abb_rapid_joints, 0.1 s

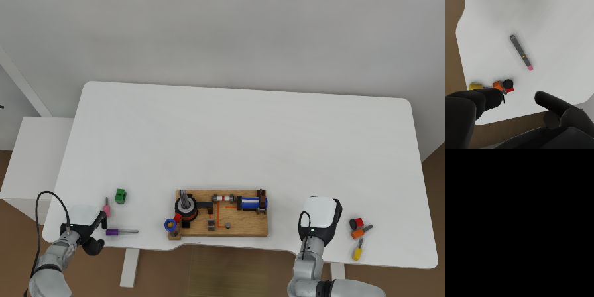R joints -40 -80 89 -51 -26 90 1, 311 -292 171, 31 -40 -87, 95 8 30, 37, tips -10 85 193, -12 139 196, -17 98 120, -37 101 116, -58 103 121. L joints -76 85 -139 28 -18 -25 13, 299 325 46, 2 -12 -99, 99 -10 3, 31, tips -6 81 198, -5 127 203, 5 92 124, 26 97 121, 46 101 126. Camera -3 -30 1193, 45 0 -89, 0 -100 0
T_ROB_R: MoveAbsJ [-40.4,-80.0,89.3,-50.8,-25.6,90.2,1.2], vmax, fine, tool0;
T_ROB_R: g_MoveTo 36.7;
T_ROB_R: Set_thumb [-10.4,84.9,193.1];
T_ROB_R: Set_index [-12.3,139.0,196.4];
T_ROB_R: Set_middle [-16.9,97.9,120.2];
T_ROB_R: Set_ring [-37.5,100.9,116.2];
T_ROB_R: Set_little [-57.9,102.8,120.6];
T_ROB_L: MoveAbsJ [-76.4,84.5,-138.6,28.4,-18.2,-25.4,12.7], vmax, fine, tool0;
T_ROB_L: g_MoveTo 31.4;
T_ROB_L: Set_thumb [-5.9,80.6,198.5];
T_ROB_L: Set_index [-4.7,126.9,202.8];
T_ROB_L: Set_middle [5.2,91.9,124.4];
T_ROB_L: Set_ring [25.5,97.3,121.3];
T_ROB_L: Set_little [45.5,100.6,125.9];

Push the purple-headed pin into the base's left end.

T_ROB_R: g_MoveTo 40.3;
T_ROB_R: Set_thumb [-10.4,85.2,193.0];
T_ROB_L: MoveAbsJ [-71.0,84.5,-130.8,30.1,-18.2,-25.6,12.1], vmax, fine, tool0;
T_ROB_L: g_MoveTo 38.5;
T_ROB_L: Set_index [-4.8,126.9,202.8];
